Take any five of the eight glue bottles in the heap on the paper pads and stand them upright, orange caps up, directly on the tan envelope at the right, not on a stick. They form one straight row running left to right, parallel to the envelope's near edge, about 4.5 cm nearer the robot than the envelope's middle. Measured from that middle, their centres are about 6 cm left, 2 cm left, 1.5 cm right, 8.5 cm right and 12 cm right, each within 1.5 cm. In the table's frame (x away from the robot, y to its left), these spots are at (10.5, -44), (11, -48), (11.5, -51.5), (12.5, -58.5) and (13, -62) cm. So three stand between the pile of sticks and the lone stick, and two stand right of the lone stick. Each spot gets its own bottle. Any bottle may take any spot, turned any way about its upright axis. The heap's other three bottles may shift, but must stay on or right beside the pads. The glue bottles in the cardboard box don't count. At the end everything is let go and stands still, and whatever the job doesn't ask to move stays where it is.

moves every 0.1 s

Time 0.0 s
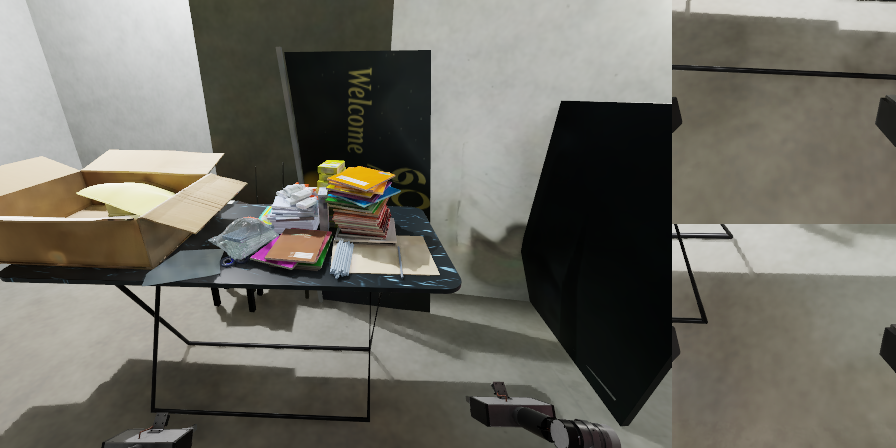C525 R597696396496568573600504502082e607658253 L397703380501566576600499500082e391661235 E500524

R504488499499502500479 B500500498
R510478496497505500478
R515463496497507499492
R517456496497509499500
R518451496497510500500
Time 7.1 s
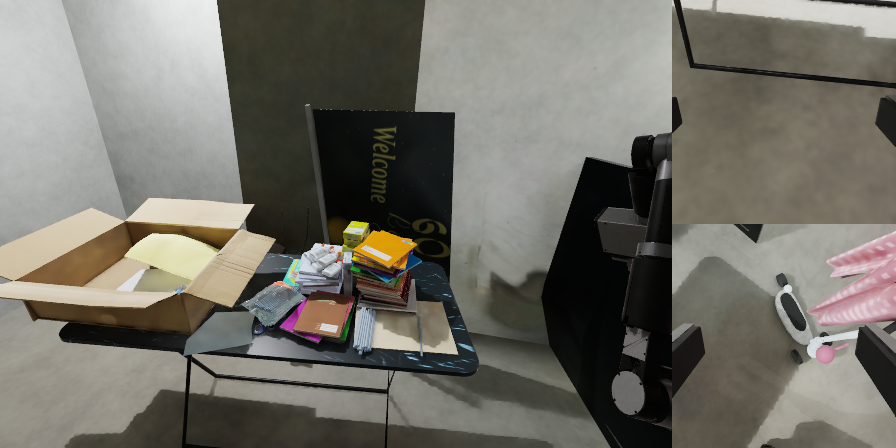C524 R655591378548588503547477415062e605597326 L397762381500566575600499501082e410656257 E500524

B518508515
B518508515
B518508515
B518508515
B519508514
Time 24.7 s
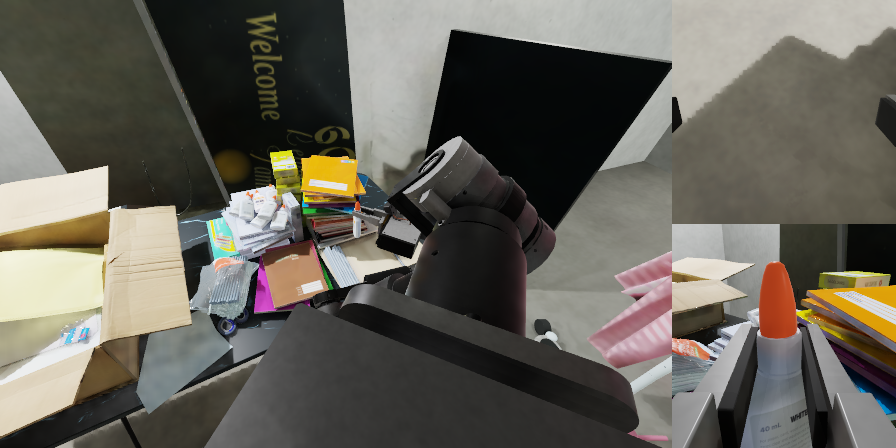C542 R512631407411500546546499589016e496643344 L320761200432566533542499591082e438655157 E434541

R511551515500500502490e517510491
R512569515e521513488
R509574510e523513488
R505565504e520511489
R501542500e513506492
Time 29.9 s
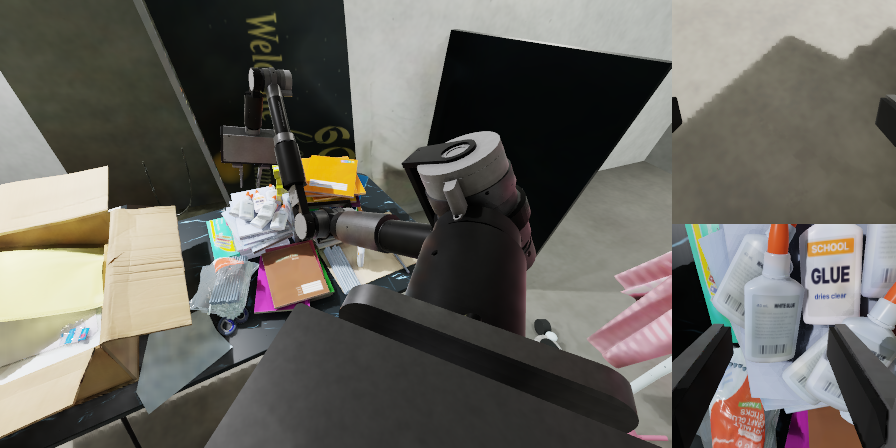C542 R437635441478598502595521524038e486616377 L320761200432566533542499591082e438655157 E434541

R483510509509510481500e485485500
R489505509509508485500e488488500
R493502507507506489500e492491500
R497501505505503494500e495494500
R499500502502501498500e499498500
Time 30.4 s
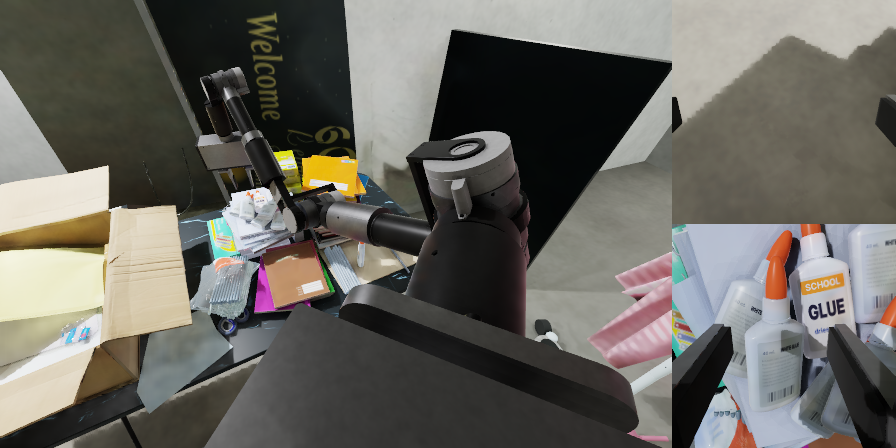C542 R432638446505599516599494511038e480611377 L320761200432566533542499591082e438655157 E434541

hold
hold
hold
hold
R500506501501500500485
R500511502502501500485
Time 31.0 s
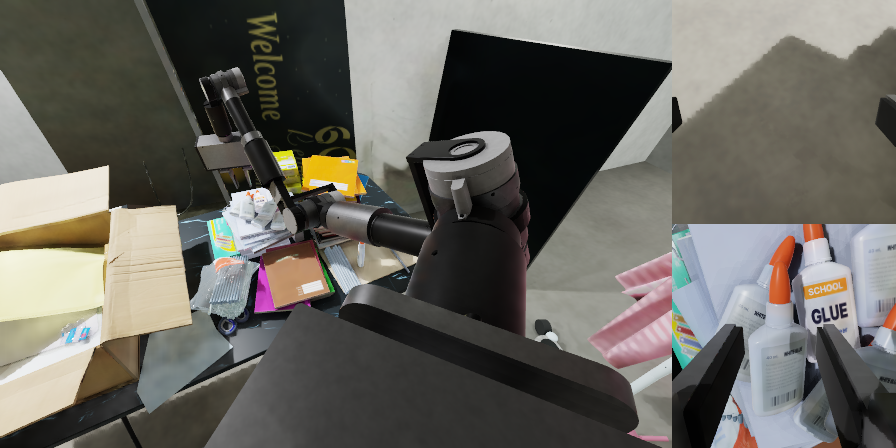C542 R432639446504598518599494510027e480611377 L320761200432566533542499591082e438655157 E434541

R500513502502501500495
R500513502502500500500
R501513502
R501514502501501500500
R501514503
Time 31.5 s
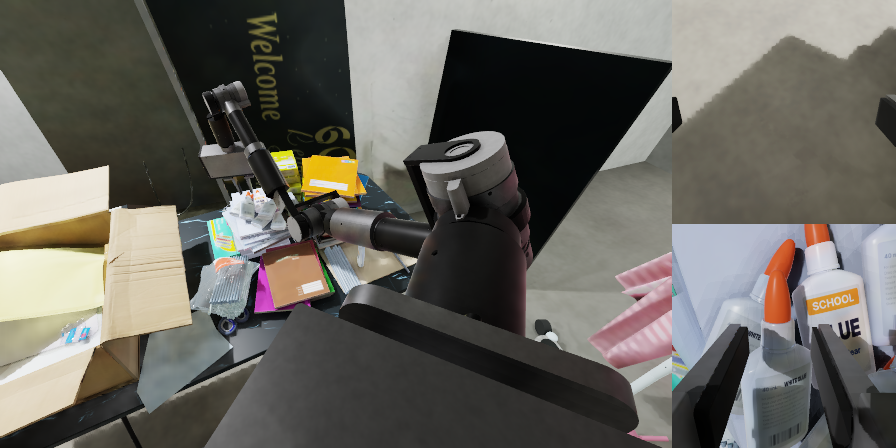C542 R432646448505598521599493509025e482615375 L320761200432566533542499591082e438655157 E434541

R501513503
R501511502
R501510501
R501507501
R500505501
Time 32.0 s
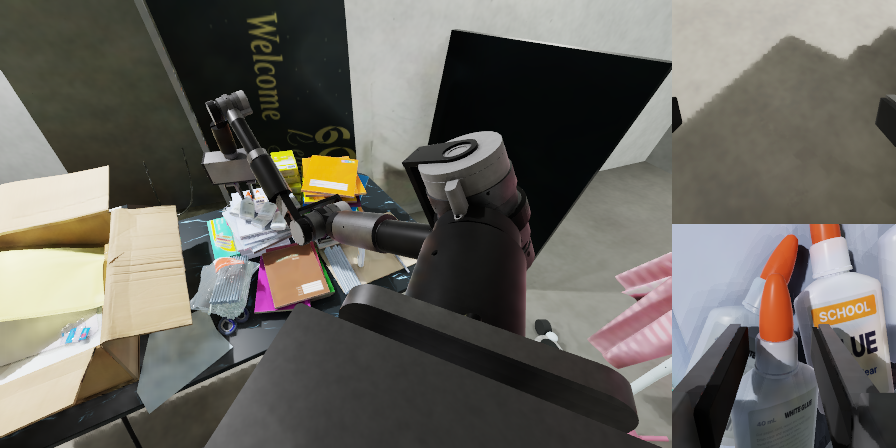C542 R432651449505598521599493509025e484617375 L320761200432566533542499591082e438655157 E434541

R500503501500500500476
R500501500500500500476
R500500500500500500486
R500500500500500500486
R500500500500500500486
R500492498500499501490
R499483495
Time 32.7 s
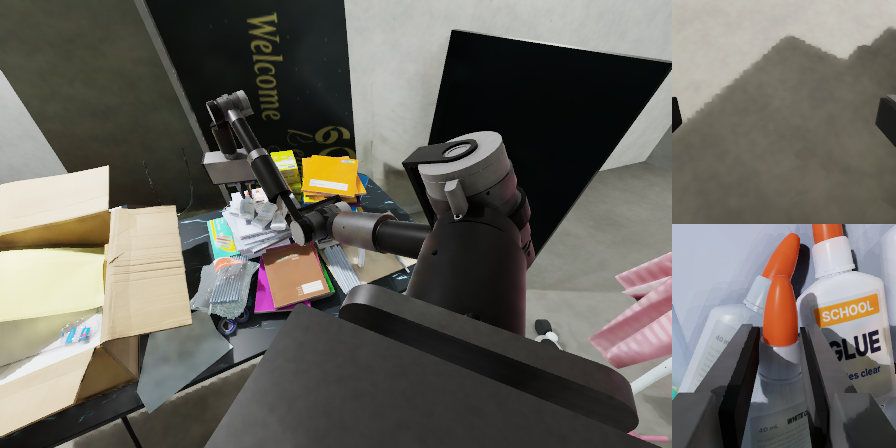C542 R432650448504598521599494510015e484618374 L320761200432566533542499591082e438655157 E434541

R497474491502495505490
R495468488503492510490
R495470486504490512490
R496474485504488513490
R505473483504488513490
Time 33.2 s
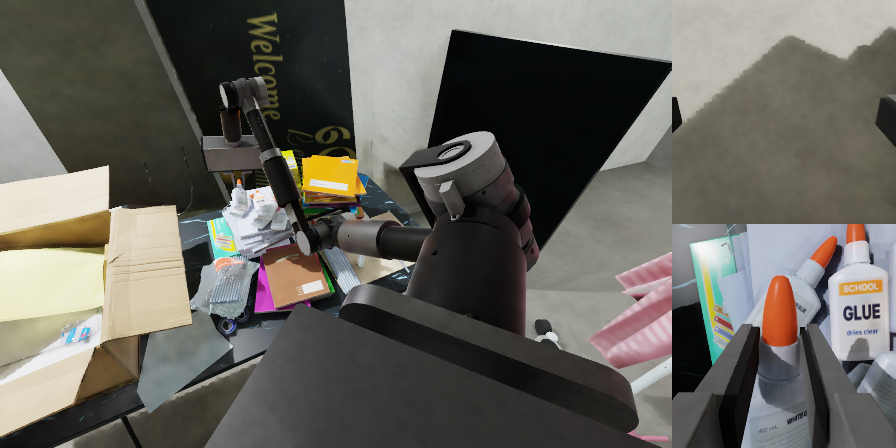C542 R430634441481595525595512528015e488623372 L320761200432566533542499591082e438655157 E434541

R514471482504488513490
R522468481504488514490
R528466480504489514490
R532465480504490513490
R534465480504490512490
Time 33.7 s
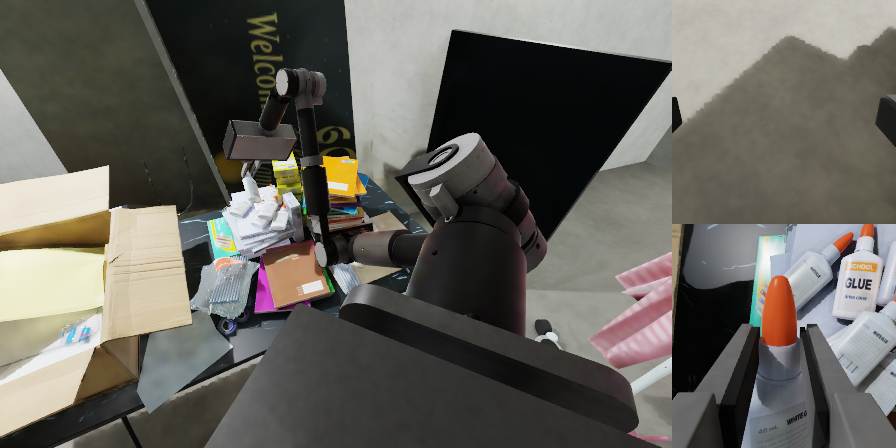C542 R443617429452585524581531549015e497630370 L320761200432566533542499591082e438655157 E434541

R532468483503491510490
R529472485503492509490
R522479490502494507490
R516486493501497505490
R507493497
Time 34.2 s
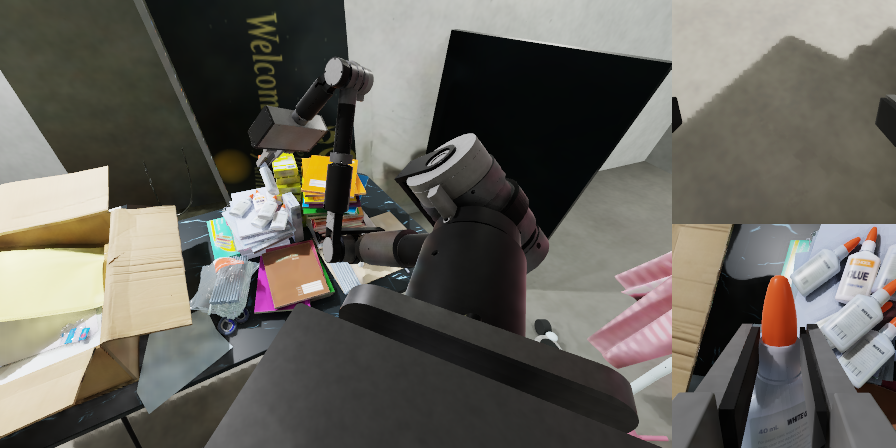C542 R454606422440577521571539559015e500630373 L320761200432566533542499591082e438655157 E434541

R502498500e505500503
Re505500503
hold
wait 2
R500499499500499500490e500500500
R501500498500497502490e500501498
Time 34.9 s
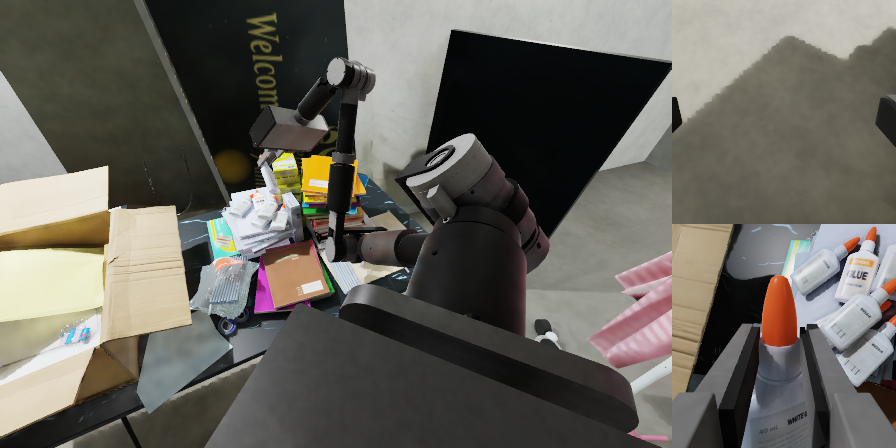C542 R455606422439576521570540560015e501631373 L320761200432566533542499591082e438655157 E434541

R504501498500494505490e501504495
R507503496500492507490e501505492
R509504495500491508490e501507490
R513505495501489511490e501508488
R517506496502489513490e502510486
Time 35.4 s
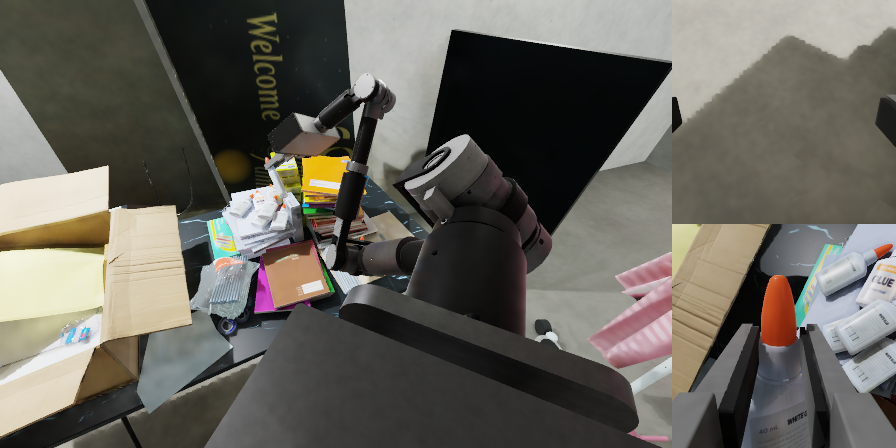C542 R459607420425565511551547572015e502634368 L320761200432566533542499591082e438655157 E434541

R522507496503490515490e503511484
R527508496505491516490e504512482
R532511496507493517490e506513481
R537512496509496517490e507514479
R542514496511499517490e508514479
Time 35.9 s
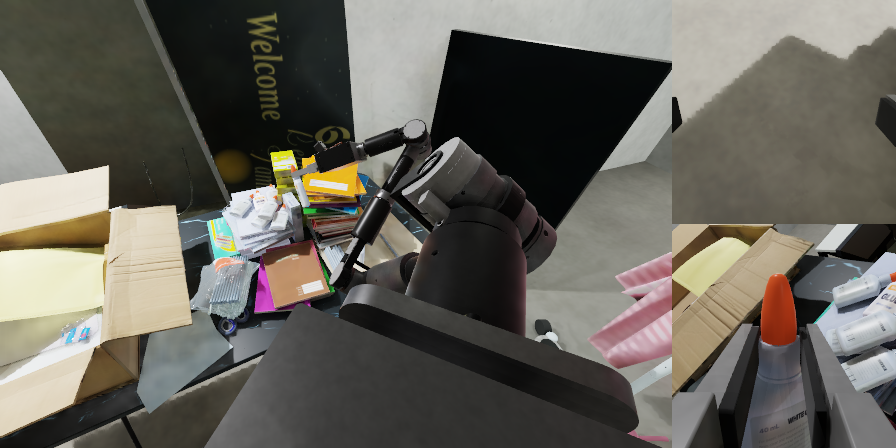C542 R476612418408538507525546585015e505641359 L320761200432566533542499591082e438655157 E434541

R546516495512501516490e509513478
R549518493513504514490e511513478
R552519491515506512490e511513478
R554519488515508510490e512512478
R553519486514510508490e512511478
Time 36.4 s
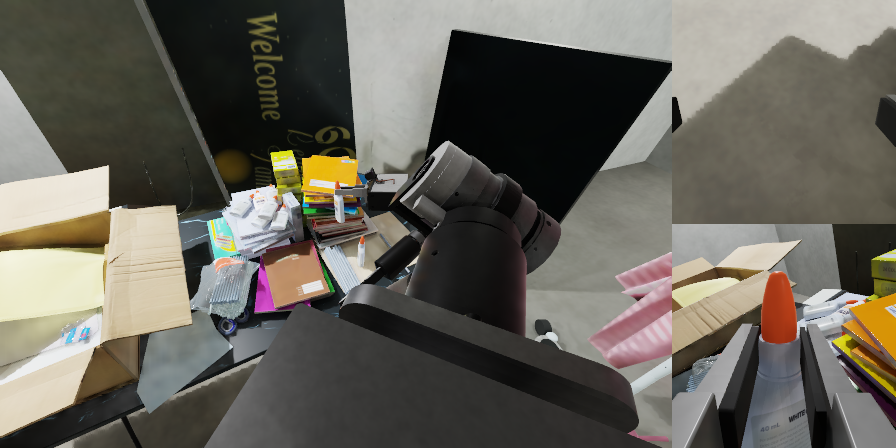C542 R502621413403512523525525593015e510647347 L320761200432566533542499591082e438655157 E434541

R551518484514511505490e512510479
R548516483514511503490e511509481
R543514483512511501490e511508482
R537512484510510500490e509506484
R530509485509508499490e508505488
